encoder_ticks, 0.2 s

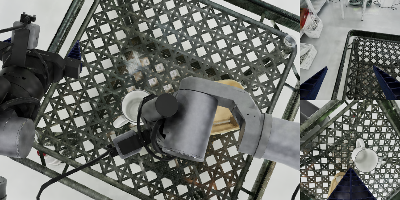R joints -54 -36 68 -107 -53 73 -133, 286 -5 139, 0 29 -96, 84 52 16, 0. L joints 3 7 0 -119 14 53 97, 442 211 207, 81 -14 -57, -16 -99 2, 103. Camera 166 -16 1118, 18 2 -98, 9 -100 0
1428,1643,2822,834,1451,2873,536,0,2083,2130,2052,692,2206,2656,3149,103

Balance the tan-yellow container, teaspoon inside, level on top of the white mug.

1438,1622,2826,810,1469,2886,564,34,2083,2130,2052,692,2206,2656,3149,103
